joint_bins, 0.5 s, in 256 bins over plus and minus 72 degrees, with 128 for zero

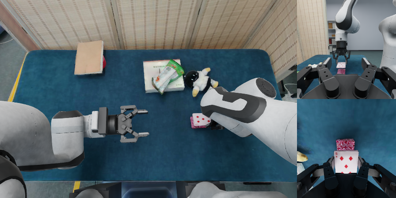R joints 8 -7 -20 -164 24 153 12, 335 -291 79, 0 24 -97, -100 0 0, 53. L joints -21 4 20 -162 -92 89 121, 298 -13 213, 0 -100 1, -100 0 -1, 73. Camera 131 -23 871, 37 -1 -93, -6 -100 -2

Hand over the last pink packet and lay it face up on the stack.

129 134 129 128 132 135 126 114 129 127 129 128 130 128 128 220
